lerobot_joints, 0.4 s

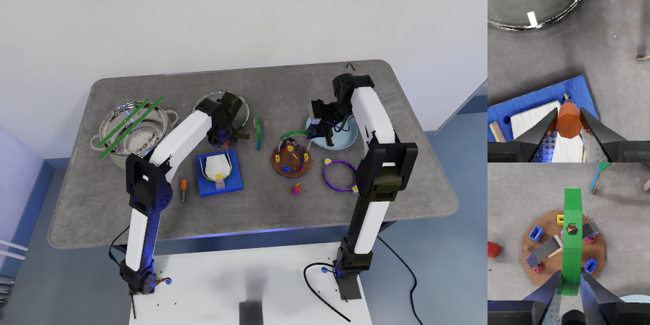R joints -2 112 105 -78 -30 -90, 394 -236 154, 5 48 -88, 100 -3 4, 13. L joints -35 126 118 -66 -7 -22, 414 38 112, 27 -6 -96, -20 -98 0, 19. Camera -118 -3 891, 50 -2 -87, -7 -100 -2
{"right_j1.pos": -2.2, "right_j2.pos": 112.2, "right_j3.pos": 104.9, "right_j4.pos": -77.9, "right_j5.pos": -29.5, "right_j6.pos": -90.2, "right_grip.pos": 15, "left_j1.pos": -35.5, "left_j2.pos": 126.2, "left_j3.pos": 118.1, "left_j4.pos": -65.6, "left_j5.pos": -7.0, "left_j6.pos": -22.0, "left_grip.pos": 22}

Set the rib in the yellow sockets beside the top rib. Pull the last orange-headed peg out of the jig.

{"right_j1.pos": -0.7, "right_j2.pos": 114.6, "right_j3.pos": 112.8, "right_j4.pos": -75.8, "right_j5.pos": -29.3, "right_j6.pos": -71.0, "right_grip.pos": 0, "left_j1.pos": -41.6, "left_j2.pos": 109.6, "left_j3.pos": 96.6, "left_j4.pos": -47.7, "left_j5.pos": -11.9, "left_j6.pos": -22.2, "left_grip.pos": 0}
